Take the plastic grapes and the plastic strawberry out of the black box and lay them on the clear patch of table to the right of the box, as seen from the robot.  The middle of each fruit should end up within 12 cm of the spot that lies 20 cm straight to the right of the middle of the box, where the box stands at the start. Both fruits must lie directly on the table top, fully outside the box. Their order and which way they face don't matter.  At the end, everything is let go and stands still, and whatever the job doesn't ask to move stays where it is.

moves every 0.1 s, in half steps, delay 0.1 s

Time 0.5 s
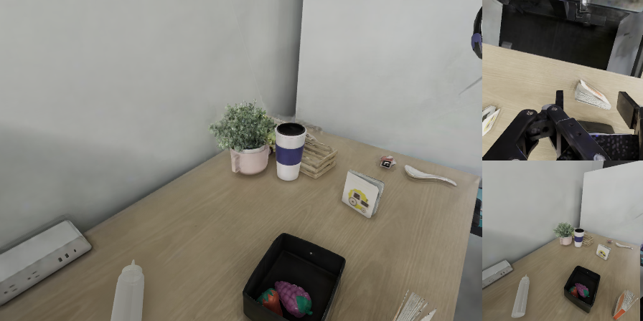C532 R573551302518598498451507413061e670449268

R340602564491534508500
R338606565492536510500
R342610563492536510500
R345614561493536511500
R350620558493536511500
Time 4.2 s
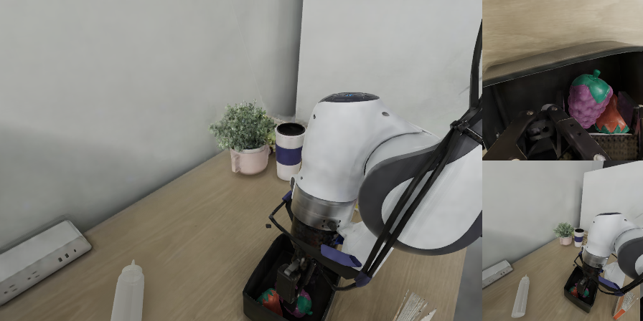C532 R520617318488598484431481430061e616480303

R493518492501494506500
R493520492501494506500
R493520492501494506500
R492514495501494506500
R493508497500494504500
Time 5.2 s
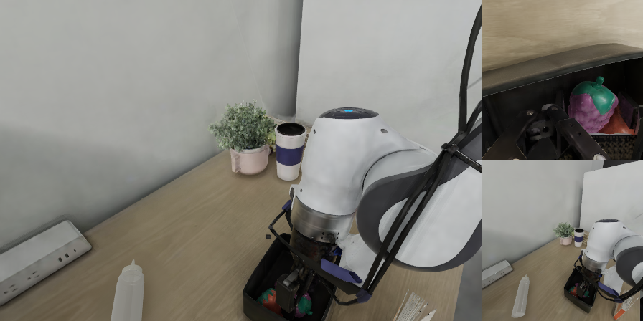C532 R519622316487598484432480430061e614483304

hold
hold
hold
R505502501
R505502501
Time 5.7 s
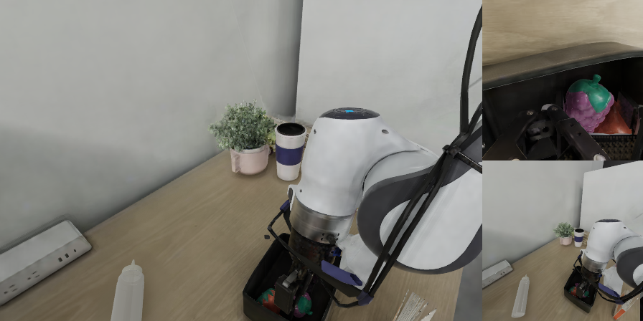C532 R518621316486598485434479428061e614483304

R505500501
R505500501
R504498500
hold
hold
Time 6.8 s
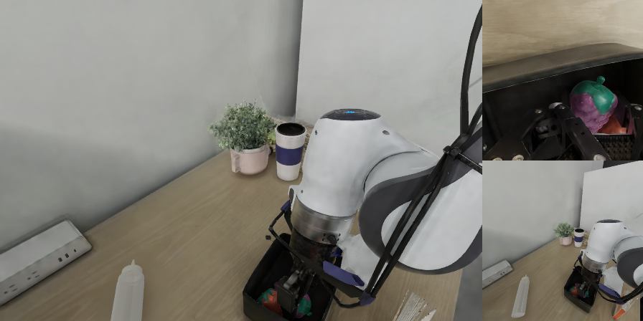C532 R519622316486598485434479428049e614483304

R502498499500500500460
R502498499500500500460
hold
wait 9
R503474505
R509446511
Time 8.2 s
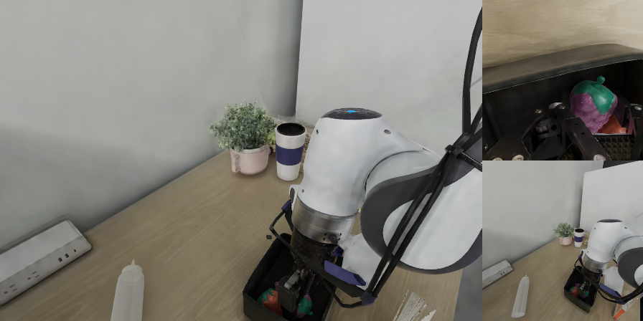C532 R519621316486598485434479428049e615482304

R530416526500490500490
R554394539499478498490
R574404549498468497490
R583420552497462495490
R577446542497464495490
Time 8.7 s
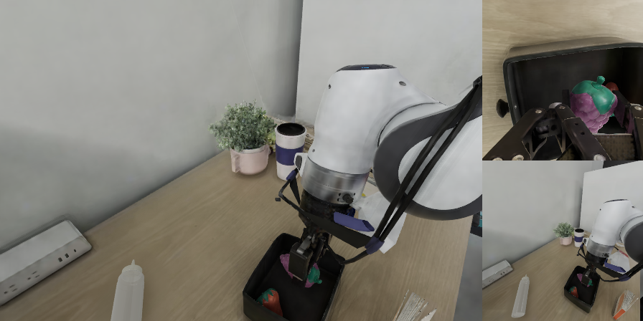C532 R524607324486598485442479421049e623474305

R574466537495462496490
R573478535495458496490
R559484527496464498490
R560490534496462498490
R565492538496458498490
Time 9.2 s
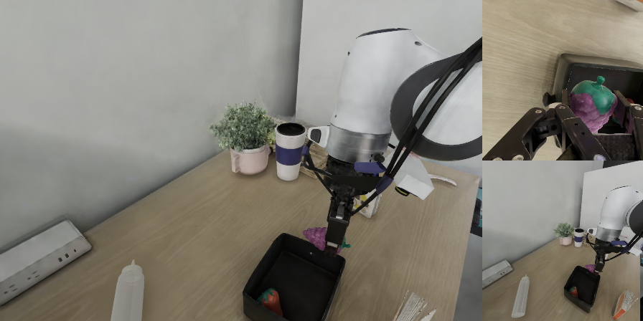C532 R537602334491598482462481410049e632469307

R553494529496464498490
R557500536496462498490
R563506541496458498490
R551506534498464497490
R553516538499464498490
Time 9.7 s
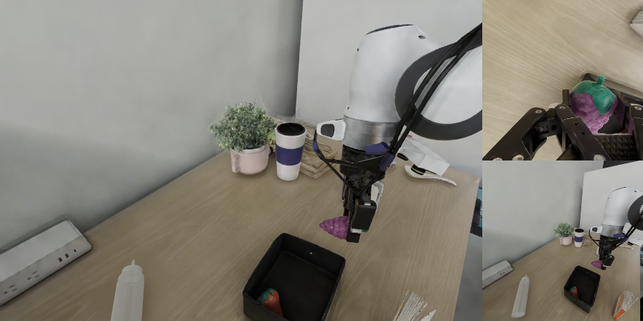C532 R549602341496598480484480403049e636468310

R557524540499460498490
R549526534496464498490
R546542533496464498490
R539554533496464498490
R535562530496466498490
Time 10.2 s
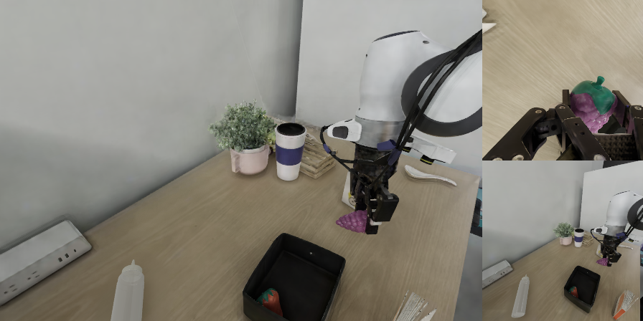C532 R559606349501598480506480402049e639468313

R522554524496474498490
R510552520497482499490
R497548518498488501490
R490546518501490502490
R485544518501492502490
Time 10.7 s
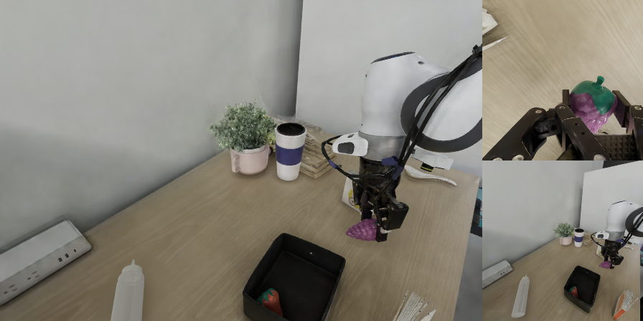C532 R565614350505598479519479404049e639472318

R485542518501494502490
R484538519
R485536521500494500490
R485534521
R482534520
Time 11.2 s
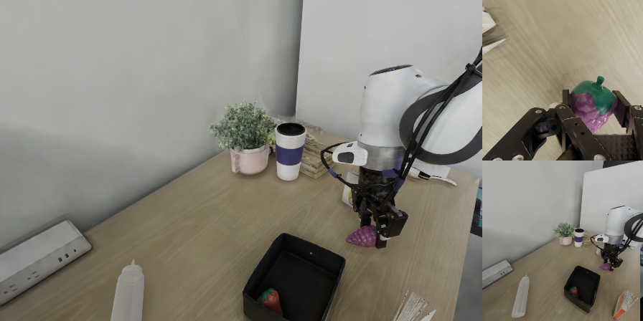C532 R566619351505598479522479405049e638474320

R482530520
R481524519
R481520519
R483516518
R483514518
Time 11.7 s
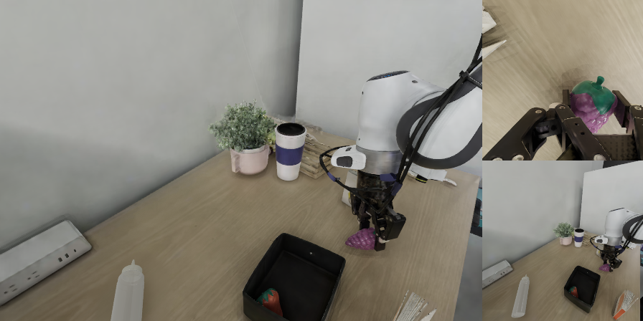C532 R566621351506598479523478405049e637476322

R485514514
R489512509
R493508504
hold
hold
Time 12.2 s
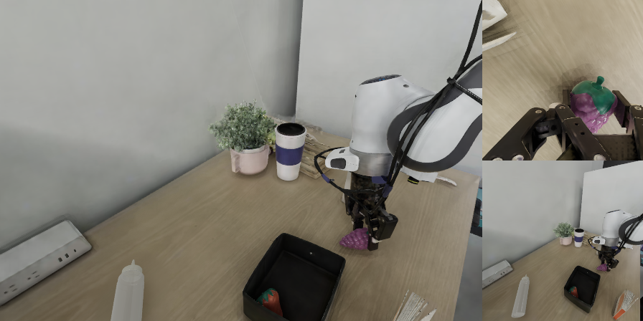C532 R564624353506598480524479405049e635478323

R502494499
R503494498
R503494498
R503494498
R503494498
R503494498
R503494498
R503494498
R503488498500498500514
R504482500500498500511
R496458498500498500511
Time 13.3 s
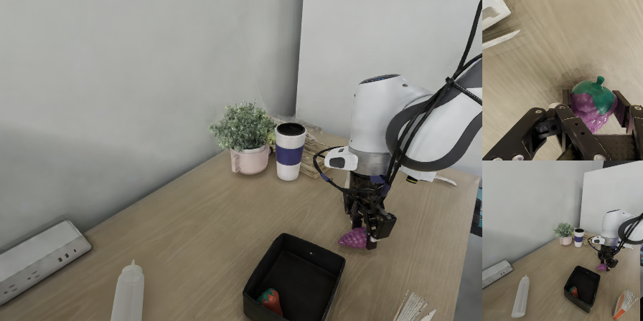C532 R563623354505598480524479405052e635478322

R490436495
R457418468502488503500
R425408442507476508500
R396416414516458514500
R381430397523442519500
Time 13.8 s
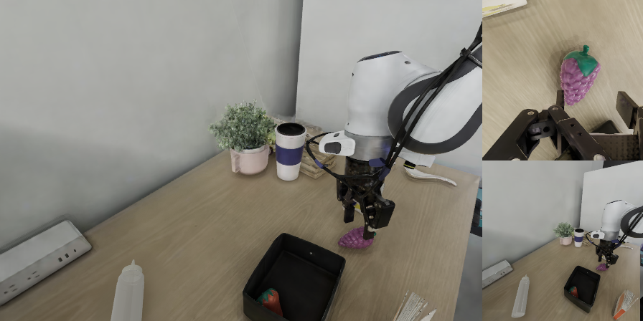C532 R556612351503599484532484407060e635473317

R377450390527434521500
R380468391529428525500
R383486396530428526500
R382496399531428528500
R387510407527434526500
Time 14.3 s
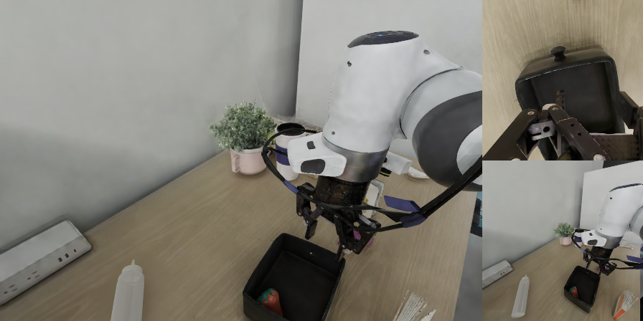C532 R530602330492600502570507429060e630470307

R391520414522442521500
R411532435515456517500
R424538455510468513500
R444534480505480509500
R460526496501490506500
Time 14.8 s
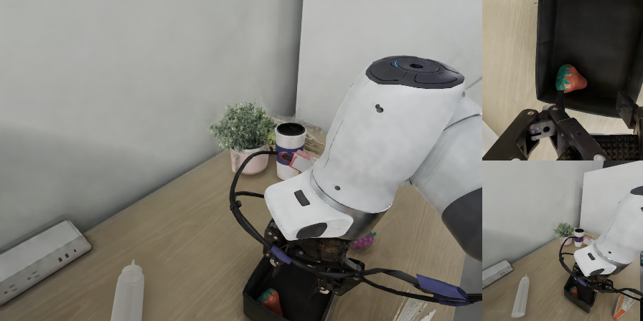C532 R515603315480597511587523457060e623472301

R473520505499496505500
R480514505
R482512504
R484512500
R486512499
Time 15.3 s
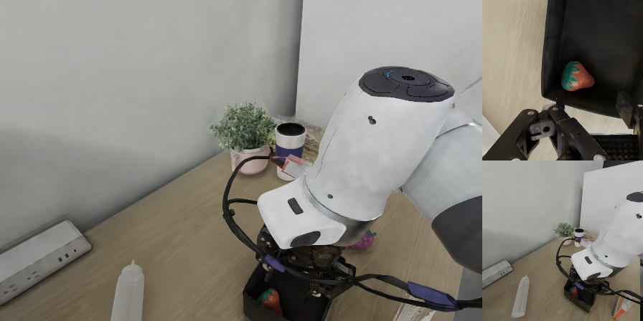C532 R513604315478597511588525459060e621474302

R490510499
R493506500
hold
hold
hold
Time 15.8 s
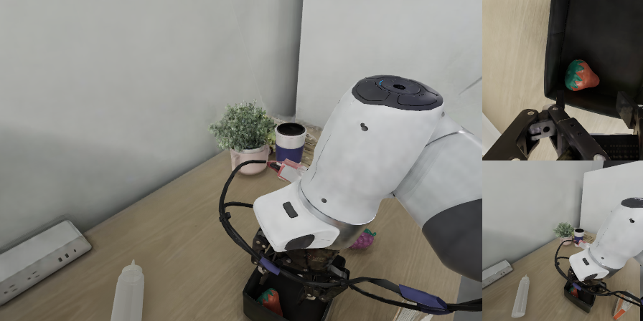C532 R511606315477597510588525459060e620476303

R503498498
R503498498
R503498498
R503498498
R504498500
R504498500
R504498500
R499520503
R492544507
R487560506
R480568505
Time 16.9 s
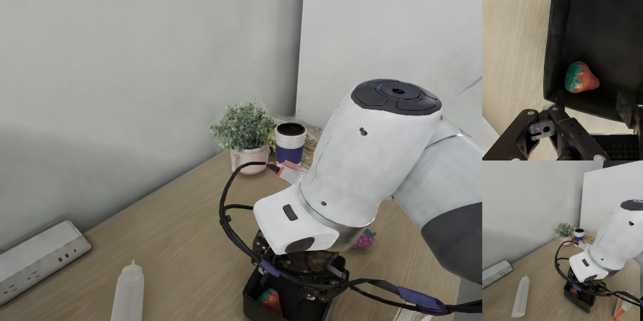C532 R511608316477597511588525460060e619477303

R474566504
R476550503
R476540503
R477532505
R480526505
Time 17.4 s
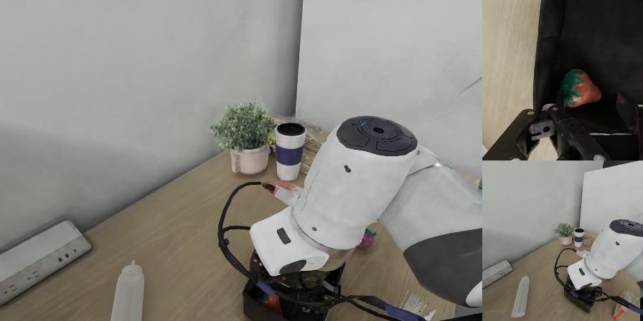C532 R510617316478597510589525461060e614483304

R480526505
R482526504
R482526501
R482528501
R484522500
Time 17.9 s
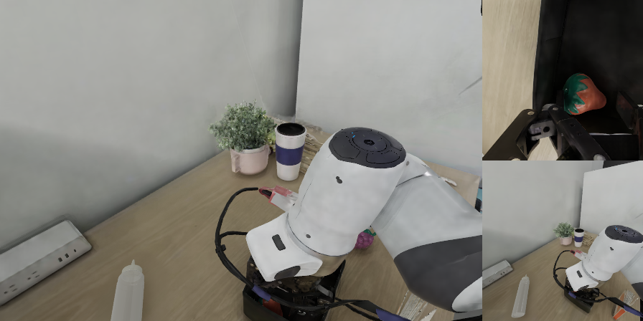C532 R509620317478597511589525461060e612486304

R485516502
R487510501
R488508503
R489506502
R489506502
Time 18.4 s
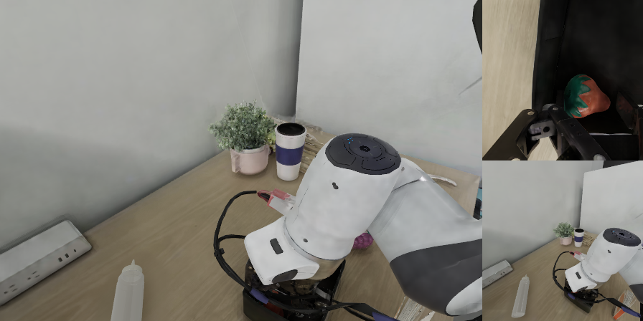C532 R508622317478597511589525461060e611487305

R491508501
R493506500
R495504499
hold
hold
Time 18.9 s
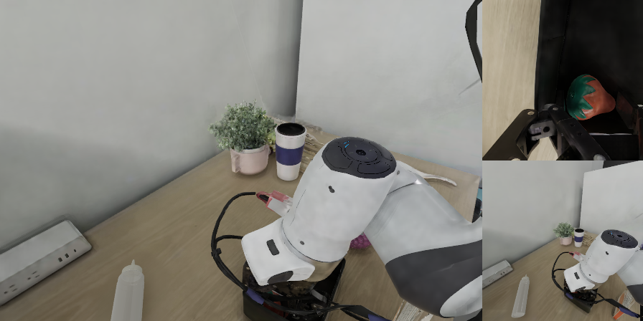C532 R507623317477597510588525459060e611488305

hold
hold
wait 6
R503498501500500500460
R503498501500500500460
R503498501500500500460
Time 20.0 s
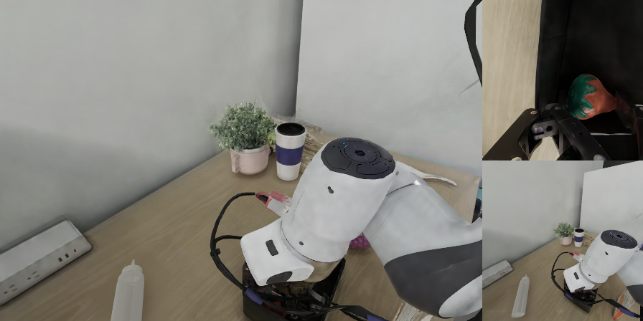C532 R506623317477597510588525459052e611489305

R504500500502500499460
R504500500502500499460
R504500500500500500460
hold
hold
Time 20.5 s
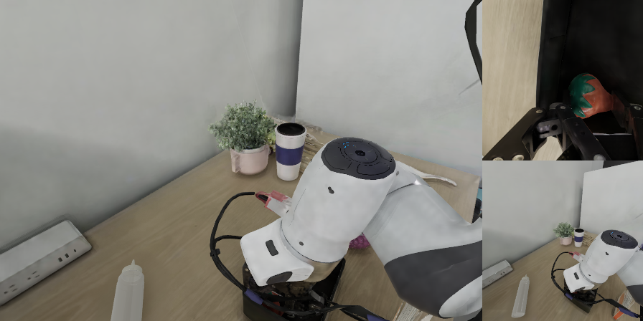C532 R506623317477597511588526460048e611489305

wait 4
R503500498
R503500498
R503500498
R503500498
hold
hold
R509472499
R515444498
R535412519500496500490
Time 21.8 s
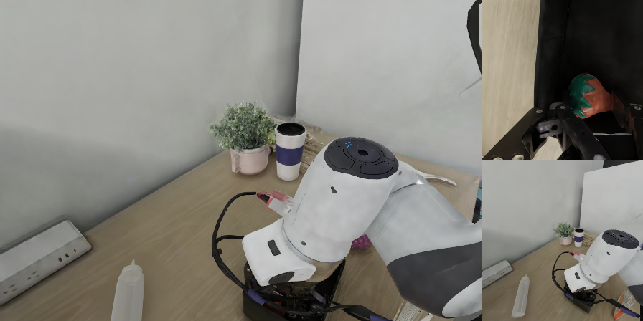C532 R507622317477597511588526460048e612487305

R552386539499494498490
R562398560501490497490
R570420572500488496490
R567444572499488494490
R551468549497488495490
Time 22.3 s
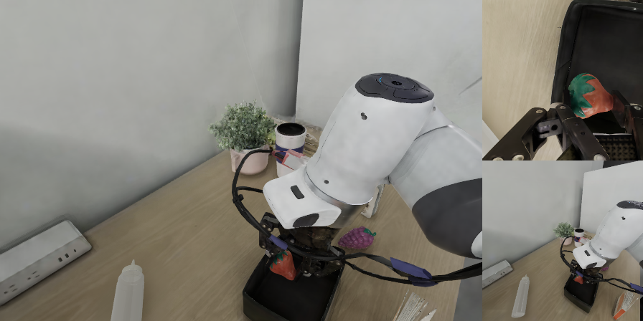C532 R514606327474596511588528462048e622477307

R542478547497488495490
R540484551497486495490
R542484561498484497490
R532484553498486497490
R533490557496488498490
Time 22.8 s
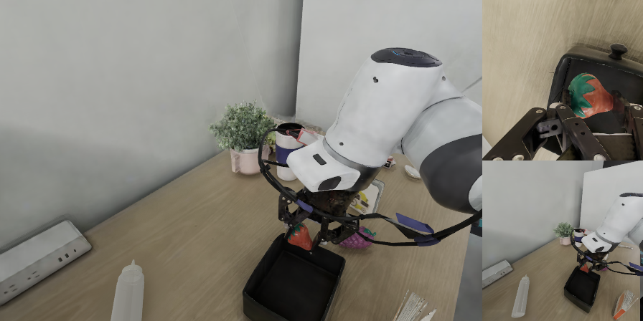C532 R523603339475596510591527467048e630473312

R532494560496486498490
R534498568496484498490
R527500556496486498490
R524510558496488498490
R521520557495486499490
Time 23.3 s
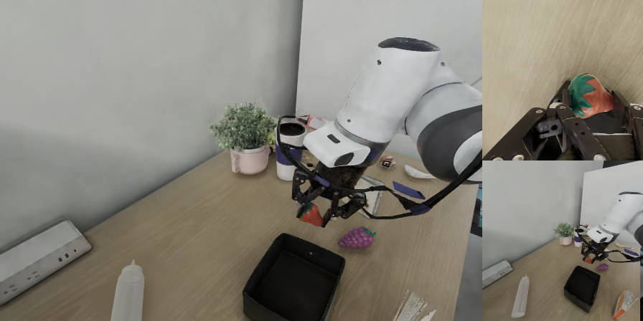C532 R532603353475596510592526473048e636473317

R521528565495484499490
R512526554493486500490
R505536555494488501490
R499546557494488501490
R495552557495488503490
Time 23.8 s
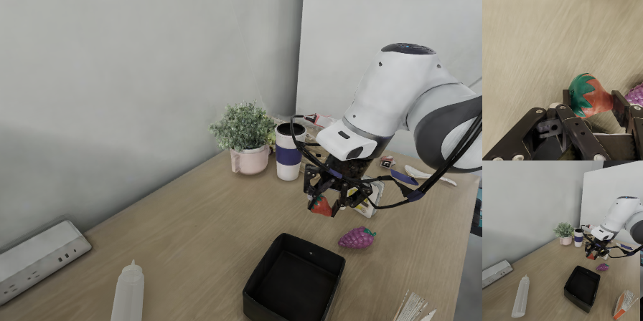C532 R540608363477597508594525478048e639476323

R491550555495488503490
R485552544496490505490
R479550534498492504490
R474546527499492505490
R472540524500492504490
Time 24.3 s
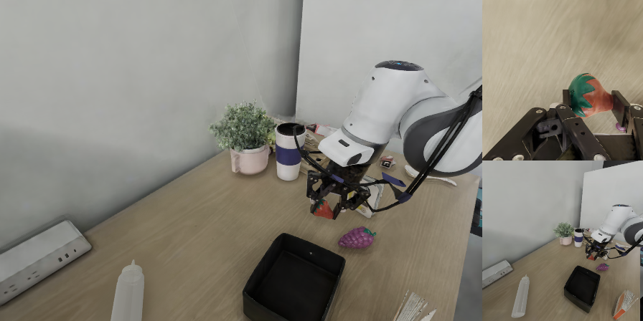C532 R543616369477597505595524480048e640482329

R471534522500494504490
R474528523502494503490
R473526521502494503490
R473524521502494503490
R473524521502494503490
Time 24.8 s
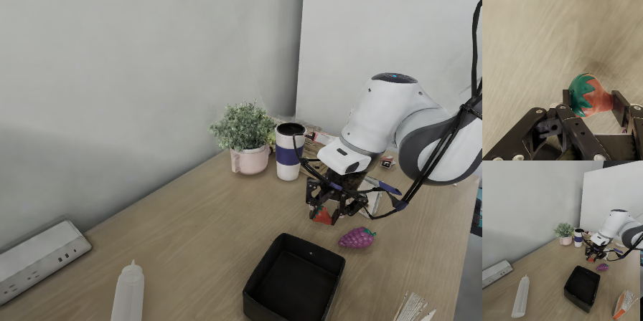C532 R543621370477597504595524481048e639485332

R473522521502494503490
R475516520502494503490
R475512520503494505490
R474508518503494505490
R474508518502494503490
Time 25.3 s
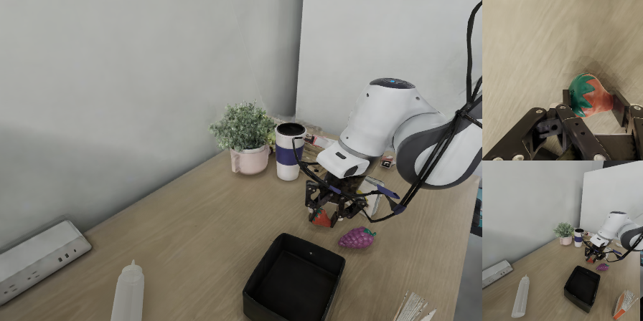C532 R543624370476597504595524481048e638487333

R475508517502494503490
R479508515
R485506509
R491504505
R497500502
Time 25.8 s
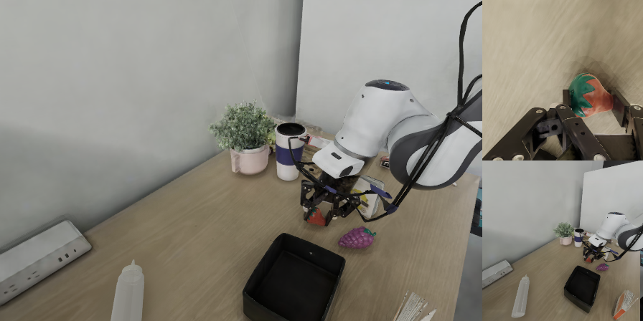C532 R540625372474597504595526484048e637490334

hold
R502496499
R503496498
R503498498
R503498498
R503498498
R503498498
R503498498
R503498498
R505490497499500498540
R508484498499500498540
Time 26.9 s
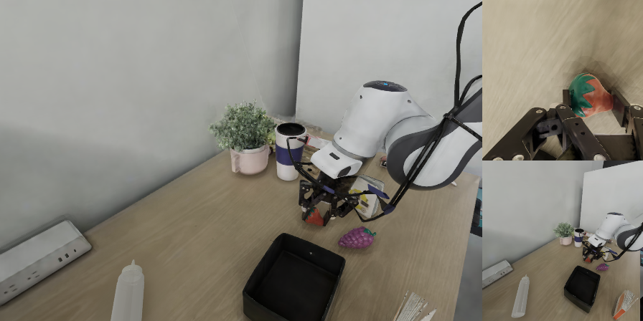C532 R539625373474597504595526484048e637490334

R512460497499500498540
R518438496499500498532
R525404492499502498523
R535380488499502498514
R537372484
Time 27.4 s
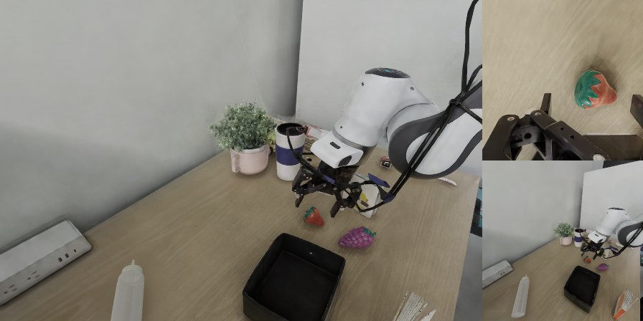C532 R539617374473596505595527484087e640486332

R541374482
R537398480
R532422480
R528456481
R522482482
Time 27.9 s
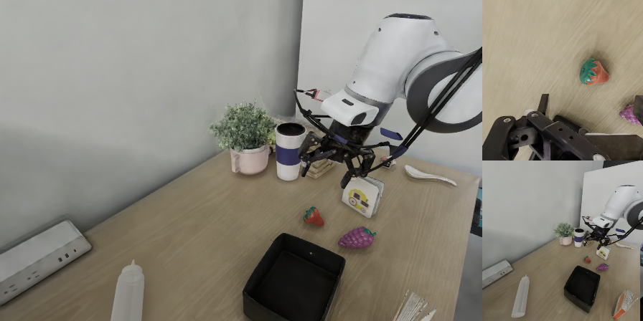C532 R541596374474596507595527484089e647474326

R518496484
R517502485495500499500
R513500487
R512498488
R511496491
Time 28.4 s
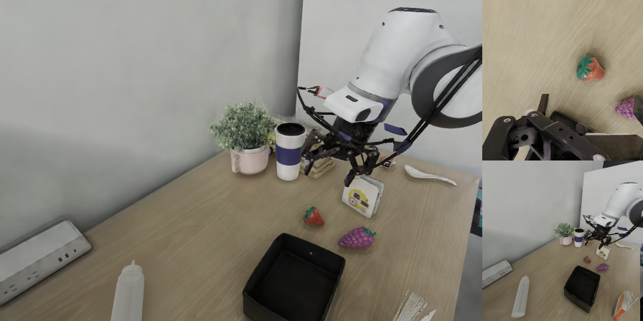C532 R542595373474597506595526484089e648473325

R509496495
R507496496
R503496498
hold
hold
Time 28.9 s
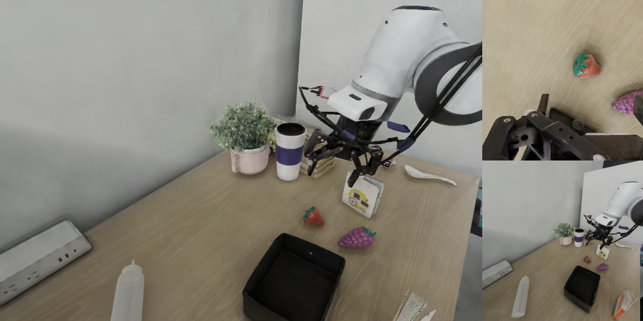C532 R544595372475597504595526484089e649472324

hold
hold
hold
hold
hold
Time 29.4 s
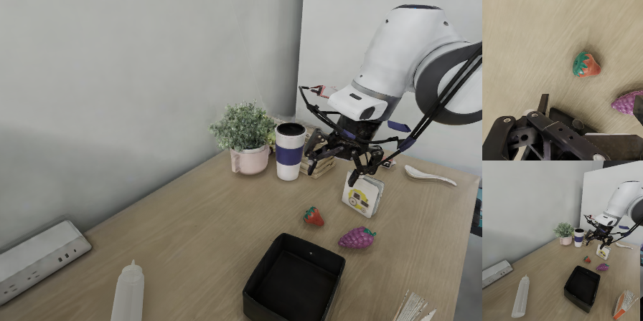C532 R544595372475597504595526484089e649472324

hold
hold
hold
hold
hold
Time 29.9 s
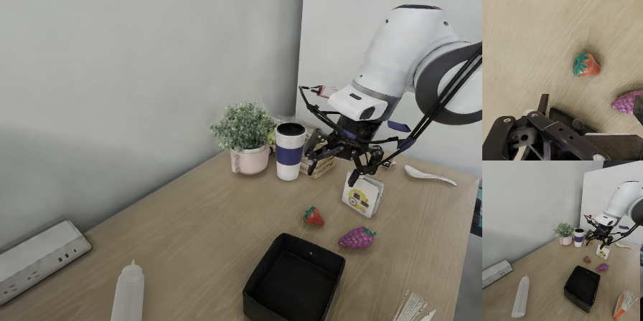C532 R544595372475597504595526484089e649472324

hold
hold
hold
hold
hold
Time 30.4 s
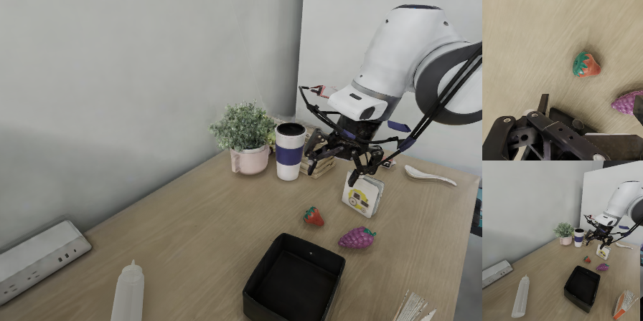C532 R544595372475597504595526484089e649472324

done
